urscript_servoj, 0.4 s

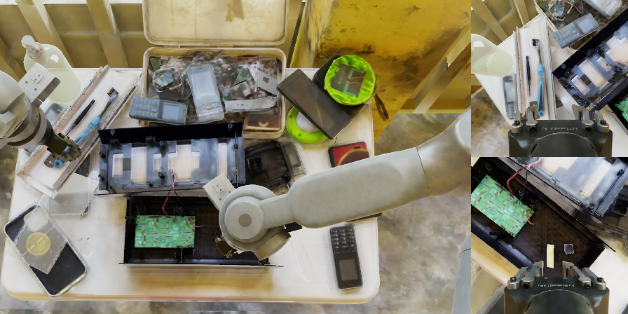R joints 13 73 -82 112 148 -23 68, 290 26 49, 7 5 -100, 56 -83 0, 33. L joints 114 60 -27 -98 -110 20 21, 466 334 137, 13 -11 -99, -65 -76 0, 59. Camera 89 40 1244, 29 -1 -96, -4 -100 0
servoj([0.2336, 1.2736, -1.4341, 1.9600, 2.5751, -0.4011, 1.1810]) # right
rq_move(173) # right
servoj([1.9868, 1.0433, -0.4675, -1.7127, -1.9202, 0.3492, 0.3683]) # left
rq_move(107) # left

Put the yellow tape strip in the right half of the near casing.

servoj([0.3223, 1.1048, -1.4284, 2.0855, 2.5927, -0.4664, 1.1769]) # right
rq_move(106) # right
rq_move(105) # left
